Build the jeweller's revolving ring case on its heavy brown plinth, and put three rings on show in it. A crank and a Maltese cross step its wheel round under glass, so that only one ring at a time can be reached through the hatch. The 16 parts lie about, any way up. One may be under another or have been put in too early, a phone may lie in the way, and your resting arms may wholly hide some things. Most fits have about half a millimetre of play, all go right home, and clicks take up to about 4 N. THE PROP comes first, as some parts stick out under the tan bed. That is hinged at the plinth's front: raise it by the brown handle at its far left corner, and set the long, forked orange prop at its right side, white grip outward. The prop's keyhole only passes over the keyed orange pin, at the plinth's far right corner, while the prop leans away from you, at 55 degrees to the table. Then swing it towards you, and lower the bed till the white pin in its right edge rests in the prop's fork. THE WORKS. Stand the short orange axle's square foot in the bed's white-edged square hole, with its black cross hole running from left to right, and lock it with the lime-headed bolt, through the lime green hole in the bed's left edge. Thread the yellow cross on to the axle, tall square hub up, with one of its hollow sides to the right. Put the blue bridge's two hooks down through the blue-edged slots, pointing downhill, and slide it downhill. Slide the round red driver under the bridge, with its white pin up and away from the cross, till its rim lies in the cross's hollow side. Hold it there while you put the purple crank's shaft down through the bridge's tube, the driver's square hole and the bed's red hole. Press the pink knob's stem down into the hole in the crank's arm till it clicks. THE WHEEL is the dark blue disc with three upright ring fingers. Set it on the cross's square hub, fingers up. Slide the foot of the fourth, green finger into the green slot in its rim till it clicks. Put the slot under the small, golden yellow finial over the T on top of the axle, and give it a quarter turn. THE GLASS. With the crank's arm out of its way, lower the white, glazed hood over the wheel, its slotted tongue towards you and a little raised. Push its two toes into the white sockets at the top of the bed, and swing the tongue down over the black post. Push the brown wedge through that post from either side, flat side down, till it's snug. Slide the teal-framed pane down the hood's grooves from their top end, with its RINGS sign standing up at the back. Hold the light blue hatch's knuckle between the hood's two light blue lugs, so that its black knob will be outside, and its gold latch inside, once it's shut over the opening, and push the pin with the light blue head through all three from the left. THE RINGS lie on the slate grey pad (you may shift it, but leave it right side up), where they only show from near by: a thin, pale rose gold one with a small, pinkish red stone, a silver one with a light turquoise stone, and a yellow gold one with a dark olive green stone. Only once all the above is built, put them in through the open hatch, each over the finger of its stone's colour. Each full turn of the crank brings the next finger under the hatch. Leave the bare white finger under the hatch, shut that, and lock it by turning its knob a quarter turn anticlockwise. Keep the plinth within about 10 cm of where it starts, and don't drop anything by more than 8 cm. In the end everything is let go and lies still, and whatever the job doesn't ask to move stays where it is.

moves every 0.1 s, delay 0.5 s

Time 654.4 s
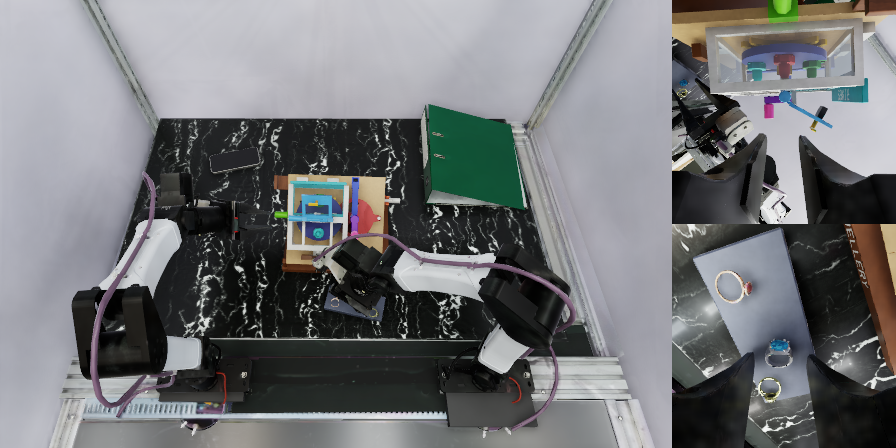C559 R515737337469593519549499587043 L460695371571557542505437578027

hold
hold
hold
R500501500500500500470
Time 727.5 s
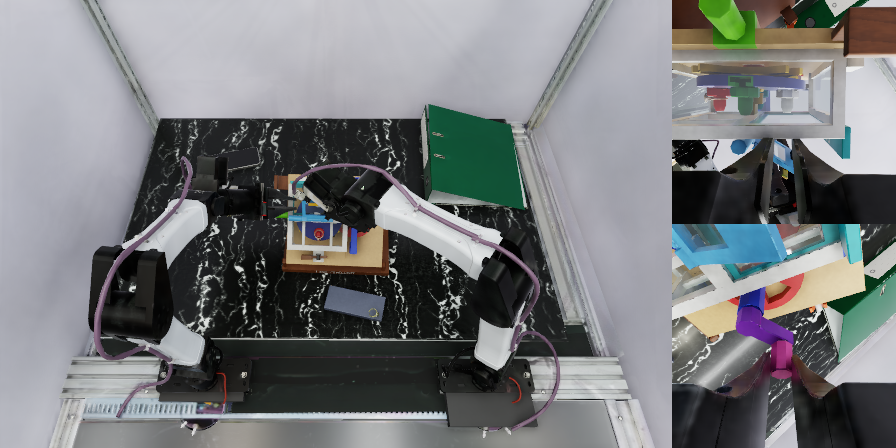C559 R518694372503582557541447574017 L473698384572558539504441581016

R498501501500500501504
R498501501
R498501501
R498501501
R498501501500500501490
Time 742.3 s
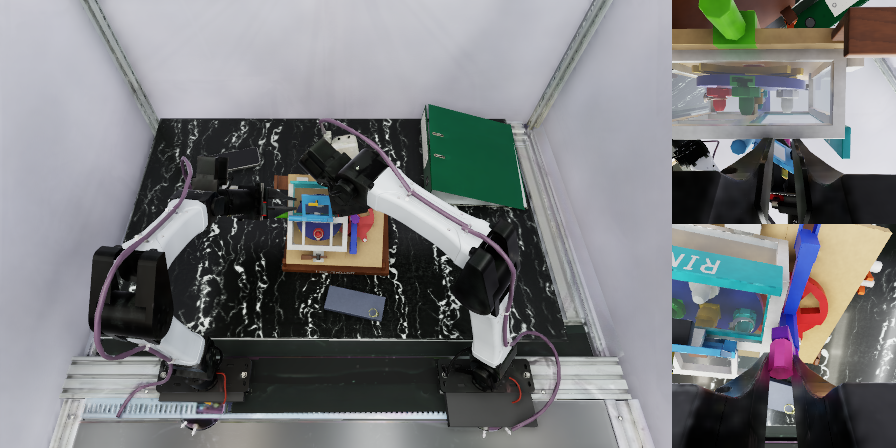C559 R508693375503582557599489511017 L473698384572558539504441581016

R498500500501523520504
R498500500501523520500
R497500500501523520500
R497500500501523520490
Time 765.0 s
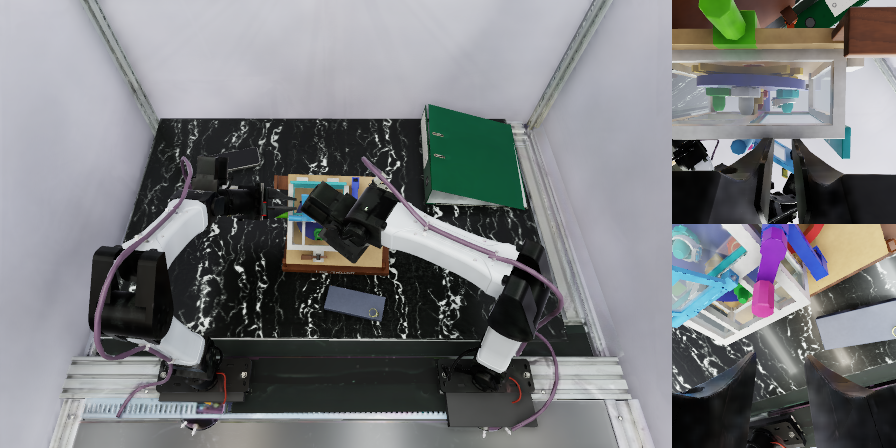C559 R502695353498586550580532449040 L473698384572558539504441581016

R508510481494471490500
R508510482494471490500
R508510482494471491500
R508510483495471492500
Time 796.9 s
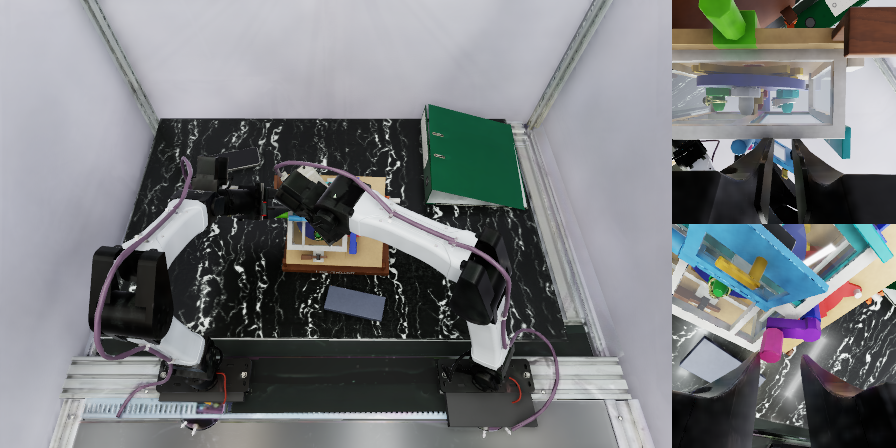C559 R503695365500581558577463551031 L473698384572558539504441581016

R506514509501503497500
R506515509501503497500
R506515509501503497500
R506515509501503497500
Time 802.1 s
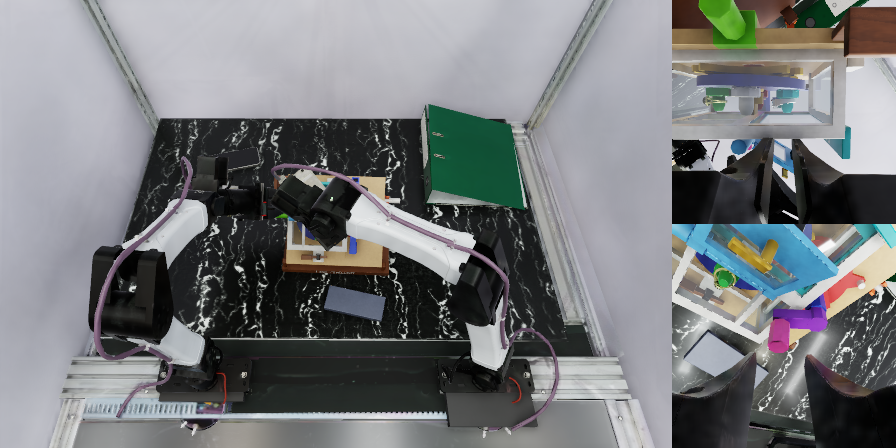C559 R503695362502582558577462550040 L473698384572558539504441581016

R500511506
R500511507
R500511508
R501512509
R502512510
R502512510
R503510509
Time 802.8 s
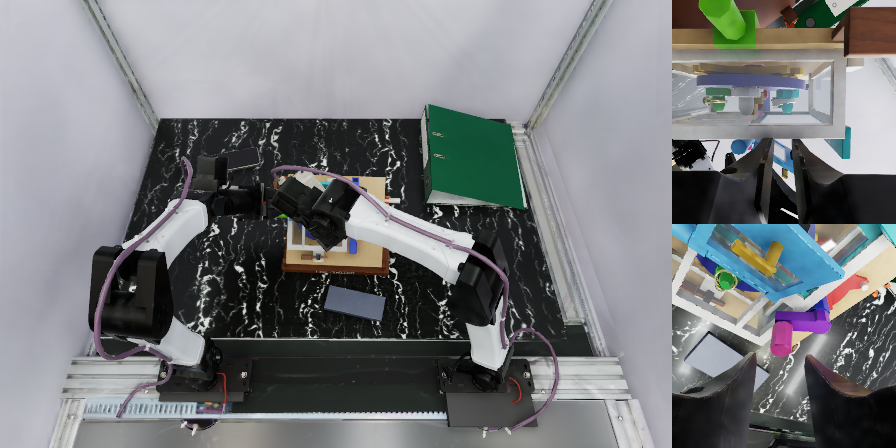C559 R503696362502581558578462550040 L473698384572558539504441581016

R502508508
R503507506
R503506506
R503506506
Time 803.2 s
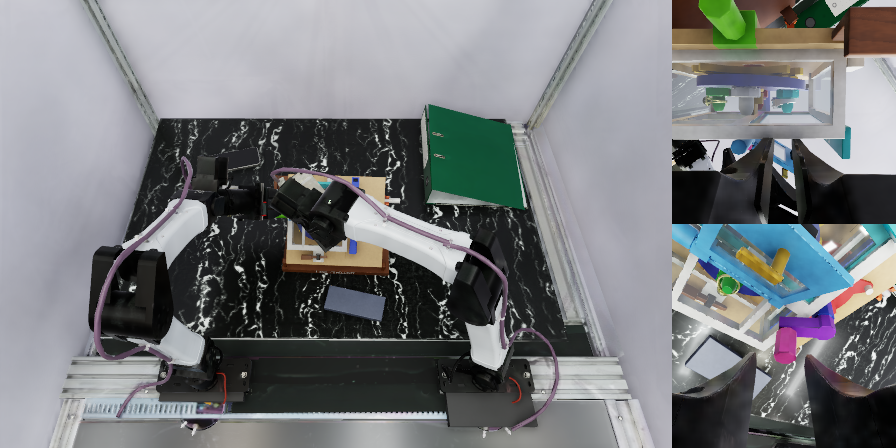C559 R502698363502581558578462550040 L473698384572558539504441581016

R503506505
R503505504
R501503502
hold
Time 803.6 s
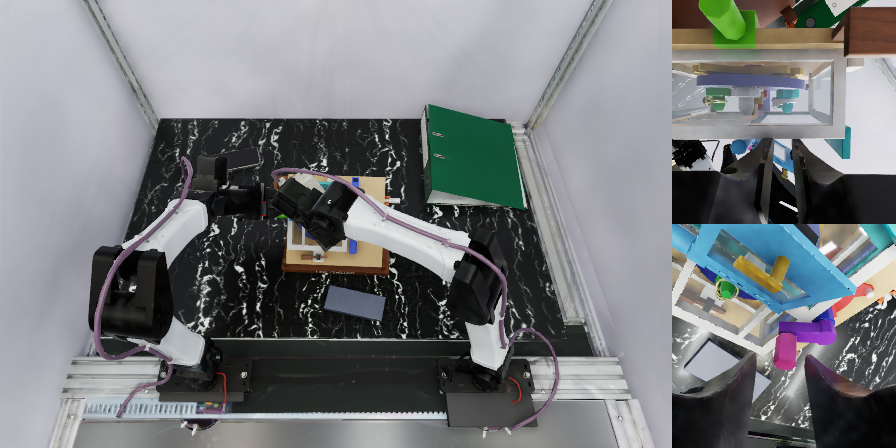C559 R502699364502581558578462550040 L473698384572558539504441581016

R498500499
hold
hold
hold
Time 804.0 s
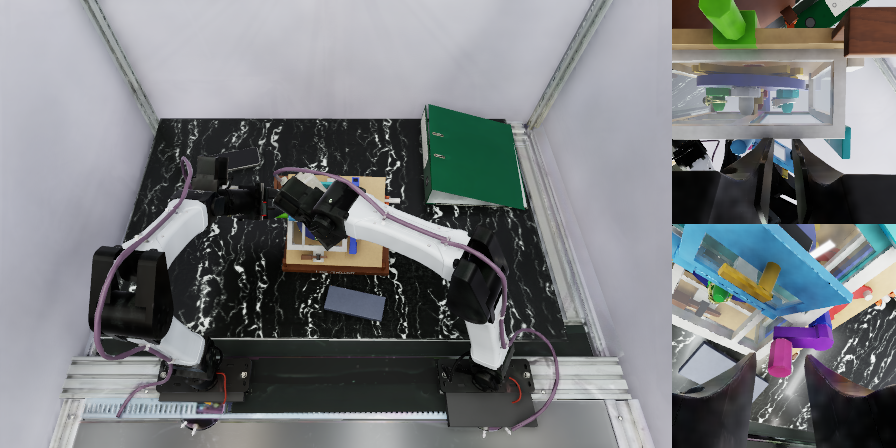C559 R503700365503581558578461550040 L473698384572558539504441581016

R500500499499500500470
R500500499500500500470
R500499499500500500478
R500500499500500500494
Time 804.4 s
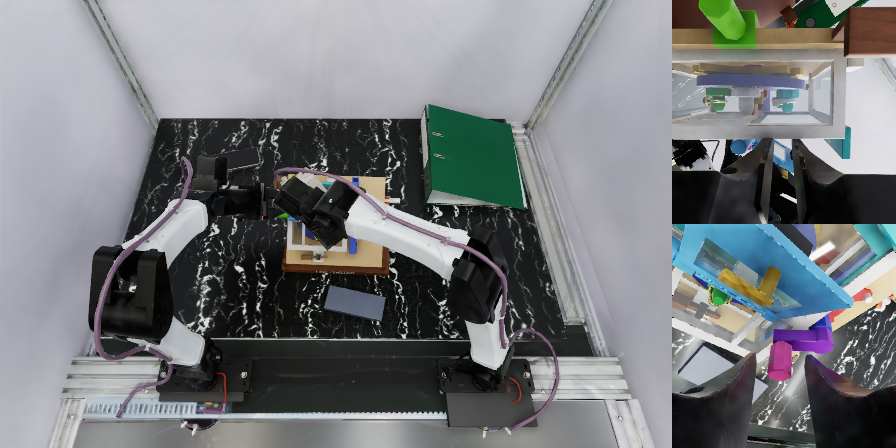C559 R503700366502581558577461550040 L473698384572558539504441581016

R499500499500500500494
R499500499500500500494
R499500499500500500504
hold
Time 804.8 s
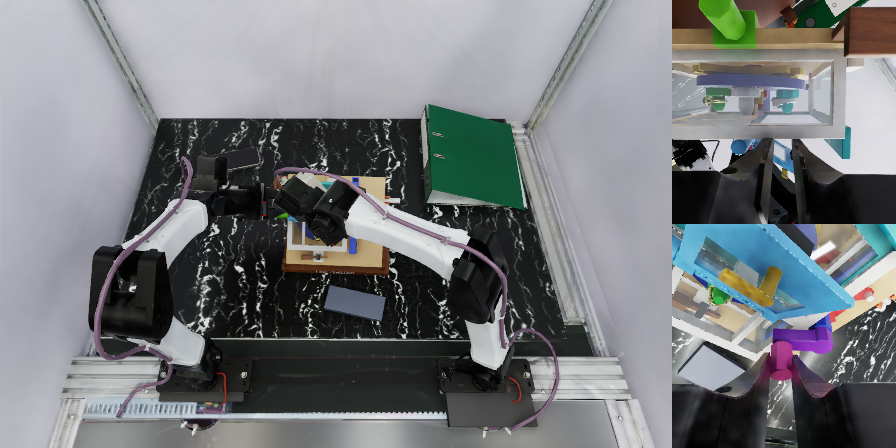C559 R503700366502581558577462551017 L473698384572558539504441581016

R499500499500500500490
hold
R500499501500501501504
R501499502500502501500
R500499503500504503500
R500499503500505504500
R500498504500507505500
R499498504500509506500
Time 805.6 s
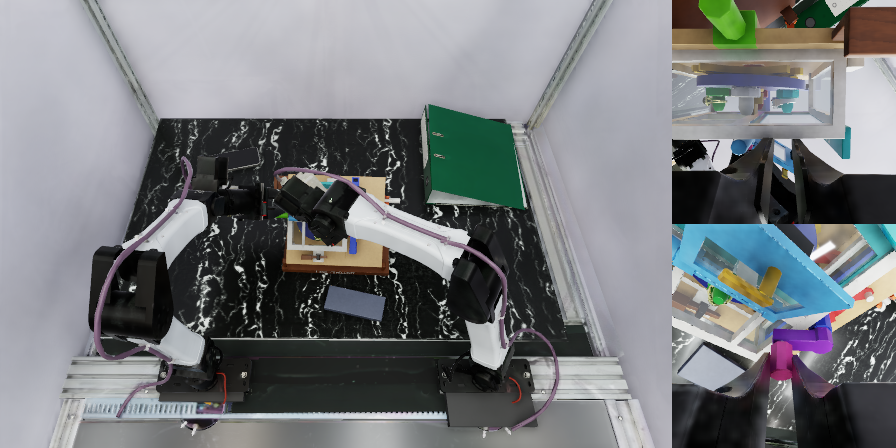C559 R503700366502581558577462551017 L473698384572558539504441581016

R499497505500511508500
R498496506500513509500
R498496507500515511500
R498495508500517512500
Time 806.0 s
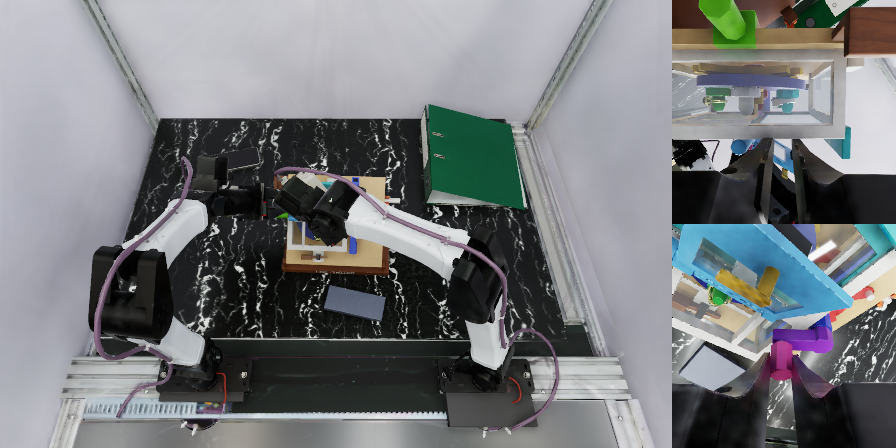C559 R503700366503581558578462550017 L473698384572558539504441581016

R499495508500520514500
R499494509500522516500
R500494509501523516500
R500494509501524517500
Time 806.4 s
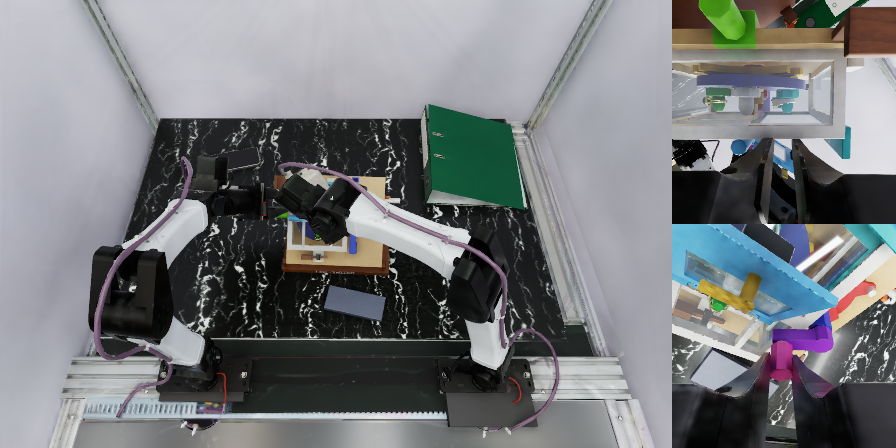C559 R503700366503581558584467543017 L473698384572558539504441581016

R500493510501525517500
R501492512501525518500
R501491513502526519500
R502490514502526519500
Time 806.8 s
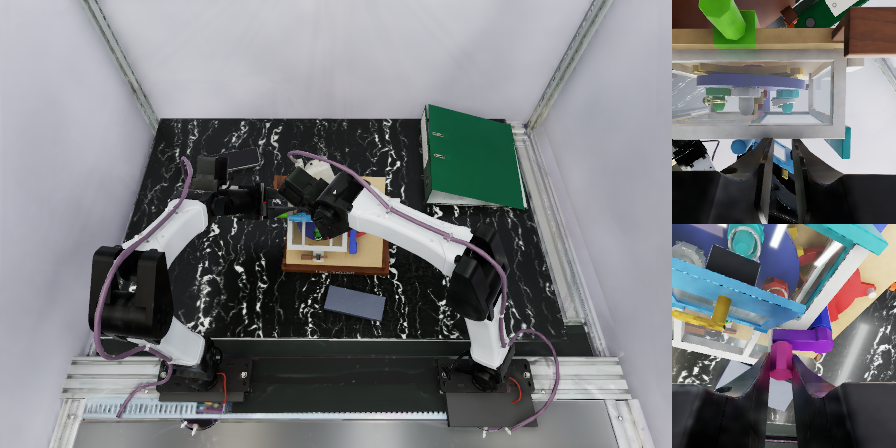C559 R502699367503582558593477528017 L473698384572558539504441581016

R503490515503526519500
R504489515503526519500
R505489515503526519500
R506490515504527519500
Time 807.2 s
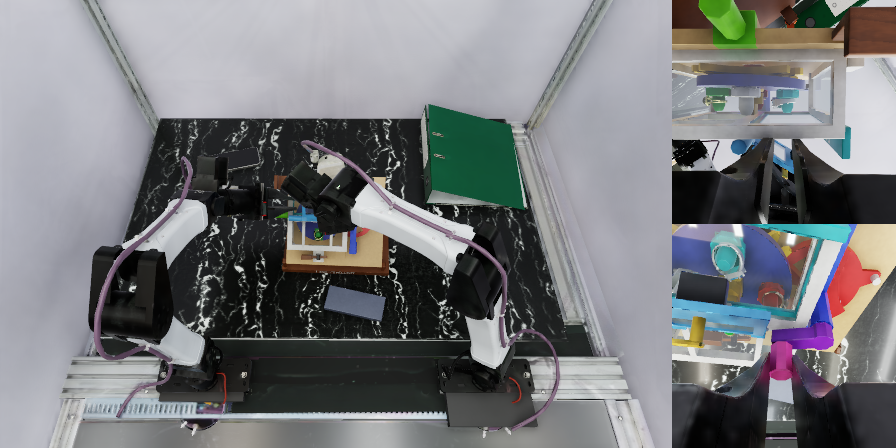C559 R502699368504582556599489509017 L473698384572558539504441581016

R507490514504527519500
R508490515504527518500
R510490515504526518500
R511490515504526518500
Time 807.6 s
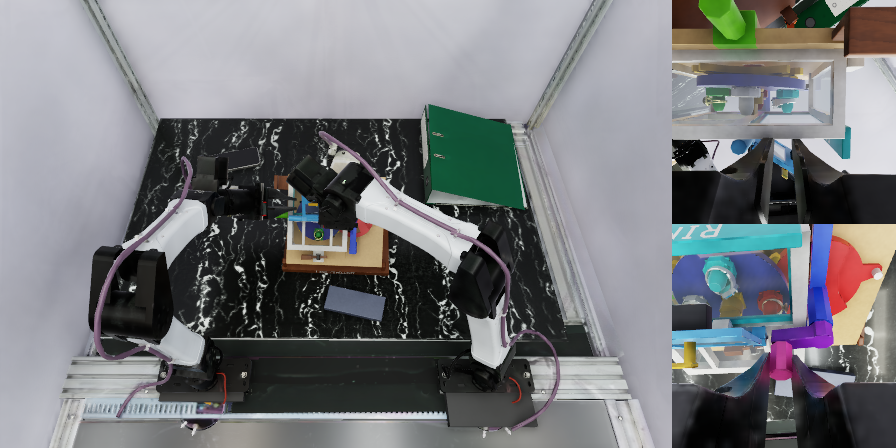C559 R501698369504583555599504488017 L473698384572558539504441581016

R512490514504526517500
R513491514503527517500
R513492513503527516500
R514492512503527516500
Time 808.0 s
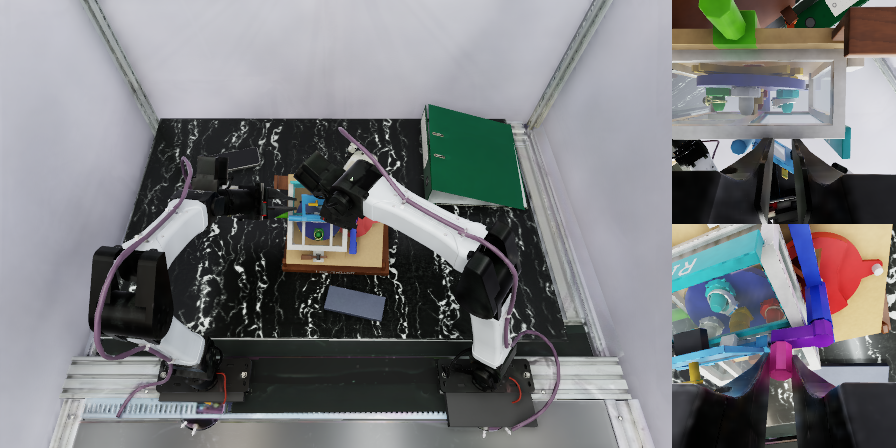C559 R502697371503583555592519466017 L473698384572558539504441581016

R515492511503527516500
R516493511503526516500
R516494510503524514500
R516494509502521512500
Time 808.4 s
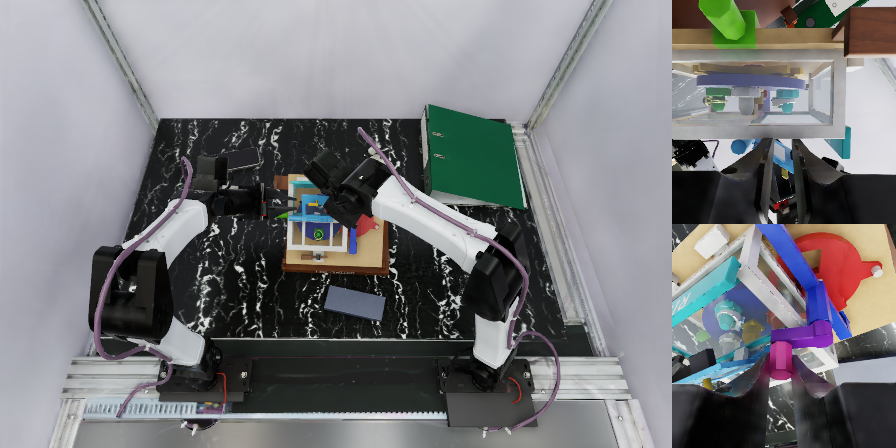C559 R502696372502583555579533448017 L473698384572558539504441581016

R514495509502517509500
R513496508502514507500
R512496507502510505500
R511497507502508503500
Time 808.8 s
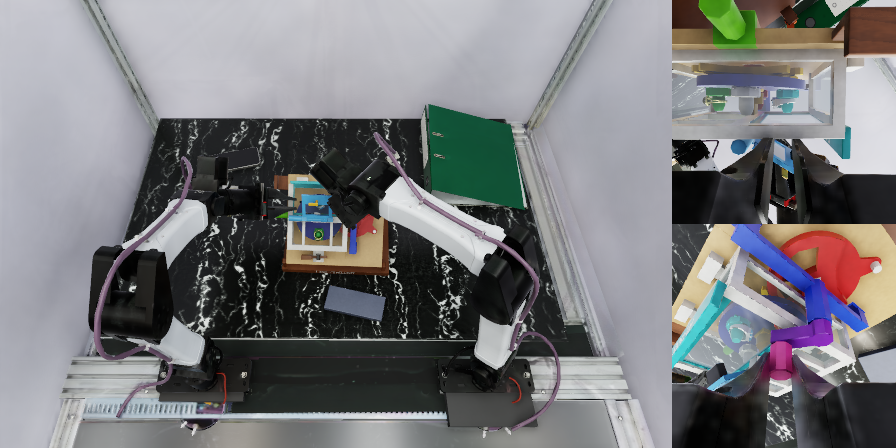C559 R504695373502583555560543433016 L473698384572558539504441581016

R511497506502506501500
R511497506502505500500
R511497506502504500520
R511497506502503500520
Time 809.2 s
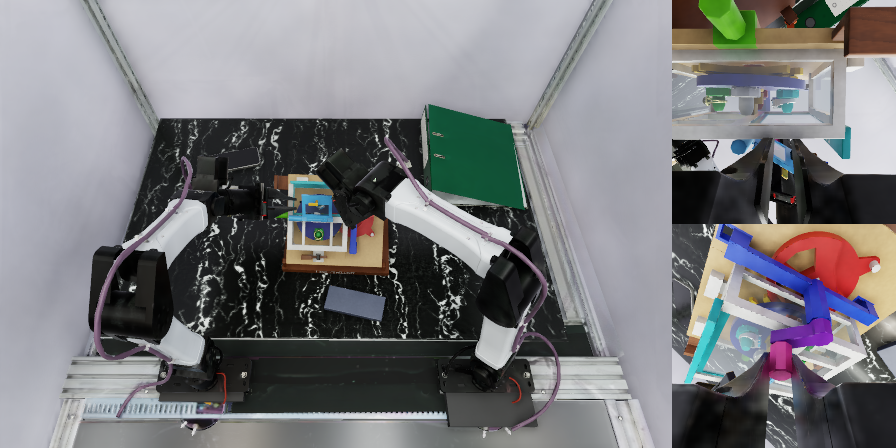C559 R505694374502583555547548426017 L473698384572558539504441581016

R510497505502503499516
R505493503
R501492501
R500494500
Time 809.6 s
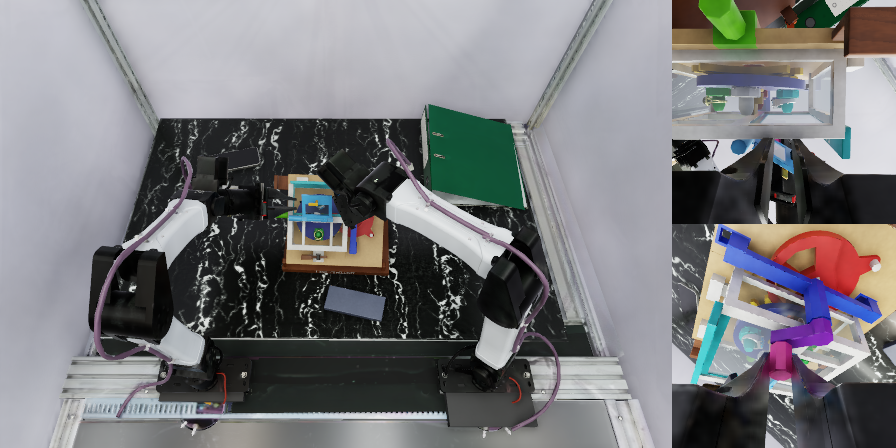C559 R505694374502583555543549425017 L473698384572558539504441581016

R499495500
R498497499500494497500
R498498499500489494500
R497498499499478486500
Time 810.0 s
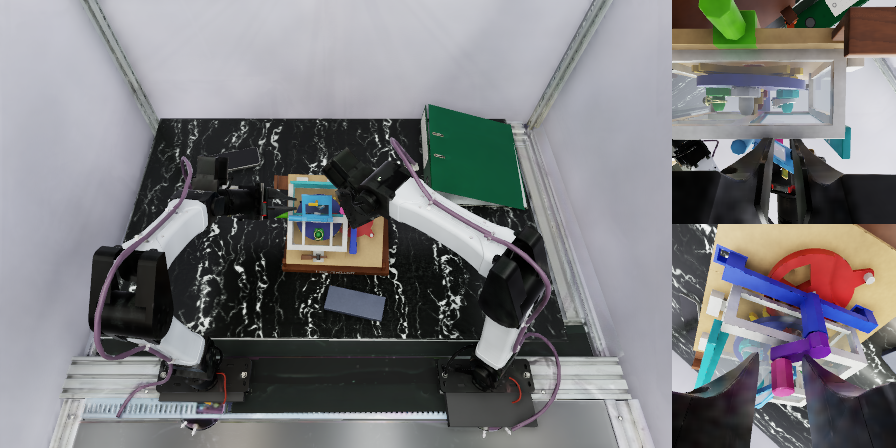C559 R508695376504583556541549423035 L473698384572558539504441581016

R497498500499469479500
R497498500498457471500
R499507499497449462500
R502516497495444455500
